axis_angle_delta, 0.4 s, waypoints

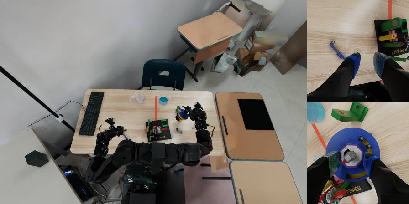R 380 -227 154, 44 25 -86, -45 -77 -46, 32. L 219 242 209, 56 -34 -75, -1 -91 41, 19. Camera -172 31 1268, 50 0 -87, 3 -100 2

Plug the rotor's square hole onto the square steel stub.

right position: -0.9 7.1 -0.8; rotation: 0.90 0.37 -0.23 25.7; gripper: 0.0
left position: 0.0 0.0 0.0; rotation: -0.80 0.56 0.21 0.1; gripper: 1.9
